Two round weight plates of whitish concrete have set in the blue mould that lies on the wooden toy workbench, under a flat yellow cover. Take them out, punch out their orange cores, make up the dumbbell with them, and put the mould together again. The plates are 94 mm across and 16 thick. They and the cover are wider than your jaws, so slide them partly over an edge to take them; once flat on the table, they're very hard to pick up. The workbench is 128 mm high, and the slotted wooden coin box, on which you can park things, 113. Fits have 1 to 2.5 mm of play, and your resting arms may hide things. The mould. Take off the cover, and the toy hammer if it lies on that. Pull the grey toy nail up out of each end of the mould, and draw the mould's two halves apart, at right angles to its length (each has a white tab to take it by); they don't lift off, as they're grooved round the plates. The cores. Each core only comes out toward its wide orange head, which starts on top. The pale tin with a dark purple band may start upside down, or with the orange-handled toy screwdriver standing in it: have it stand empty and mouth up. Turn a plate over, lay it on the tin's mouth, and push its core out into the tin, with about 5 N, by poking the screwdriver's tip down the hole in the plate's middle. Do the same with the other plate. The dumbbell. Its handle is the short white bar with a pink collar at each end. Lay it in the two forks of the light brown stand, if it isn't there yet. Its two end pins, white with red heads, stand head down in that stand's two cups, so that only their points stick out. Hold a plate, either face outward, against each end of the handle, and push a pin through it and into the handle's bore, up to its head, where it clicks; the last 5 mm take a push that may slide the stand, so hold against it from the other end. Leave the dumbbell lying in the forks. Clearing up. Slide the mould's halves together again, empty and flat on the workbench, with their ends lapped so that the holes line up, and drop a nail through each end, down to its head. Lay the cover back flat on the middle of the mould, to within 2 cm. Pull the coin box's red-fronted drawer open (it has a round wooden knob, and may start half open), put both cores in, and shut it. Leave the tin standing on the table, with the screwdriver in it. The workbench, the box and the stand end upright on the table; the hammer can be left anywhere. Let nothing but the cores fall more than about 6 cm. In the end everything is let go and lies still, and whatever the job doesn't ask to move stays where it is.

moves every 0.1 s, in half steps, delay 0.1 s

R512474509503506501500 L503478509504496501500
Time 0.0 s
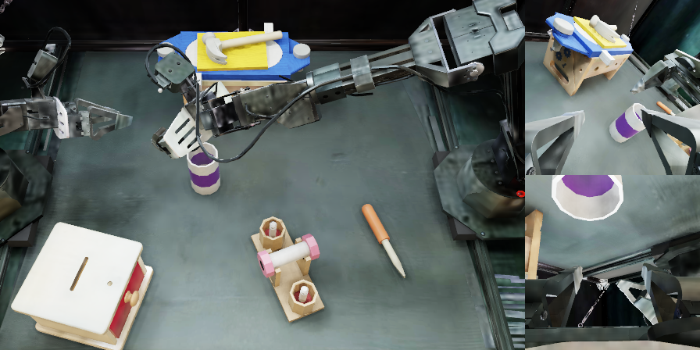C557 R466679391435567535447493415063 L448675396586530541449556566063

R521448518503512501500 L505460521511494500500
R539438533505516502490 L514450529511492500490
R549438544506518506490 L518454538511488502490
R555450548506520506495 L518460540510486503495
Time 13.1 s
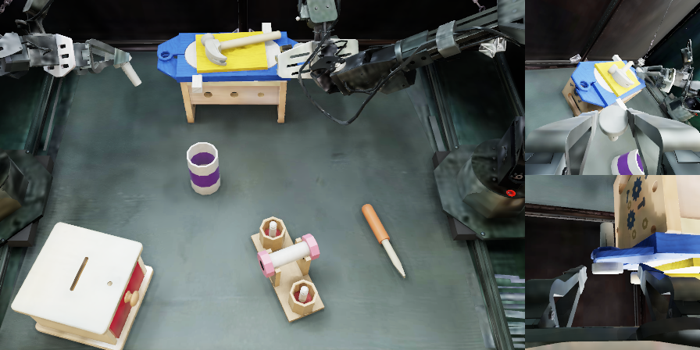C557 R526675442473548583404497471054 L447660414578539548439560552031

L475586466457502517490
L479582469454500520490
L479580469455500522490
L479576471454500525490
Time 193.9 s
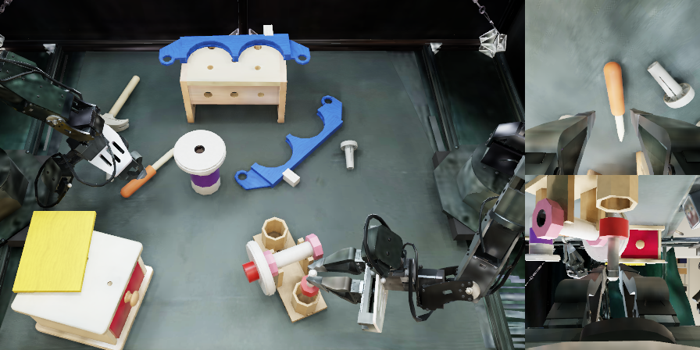C557 R528679326410539520479502402011 L450701384536592514568485428038

R521458541496494470490 L510470503509510454500
R527474554496494465490 L510468503507508453500
R534486562498494463490 L510468505503506454500
R537494563497492461490 L512468509499504454500
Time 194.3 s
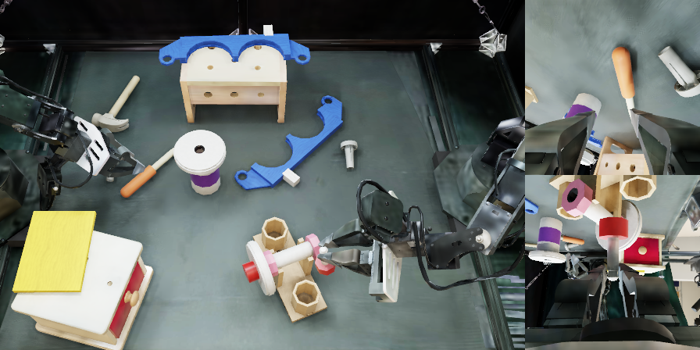C557 R532672334419556516485506401011 L451695384561578514557470423038

R538498565496492459490 L515466512494502453500
R537504563496494459490 L520468516485500457500
R536510561494494460490 L526470519480500460500
R537518557496494459490 L527480518472504469500
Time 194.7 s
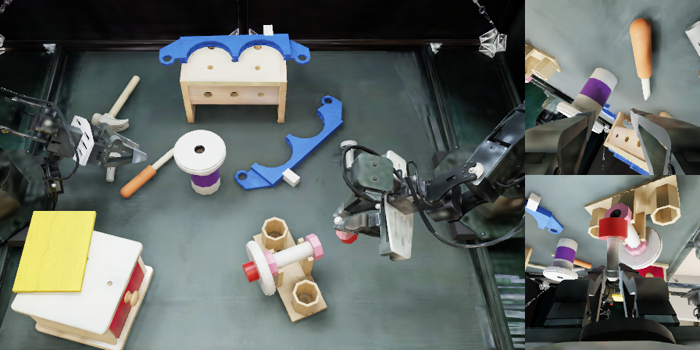C557 R539672345434575511495510401011 L455689387580559510546450427038

R538524559496496459490 L529488515465506474500
R536530555496496459490 L529492517460506478500
R536534553496496459490 L533488520459506479500
R533540552496496459490 L533488520459508480500
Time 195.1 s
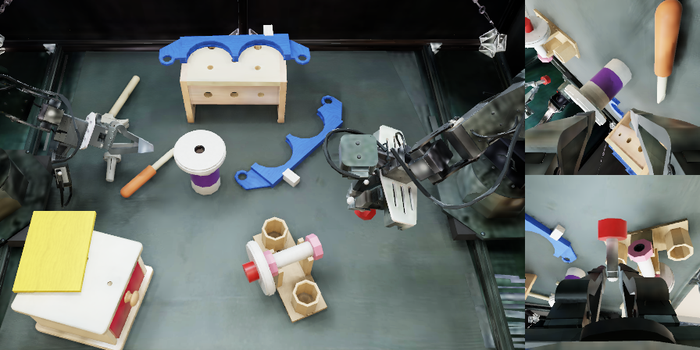C557 R546676356455589509504511401011 L459689389587549494537429440038

R530542549496496459490 L530488519458510483500
R529546547498494458490 L526490520458512483500
R529548545498494458490 L524490521458512483500
R525548542499496460490 L522490520460516482500
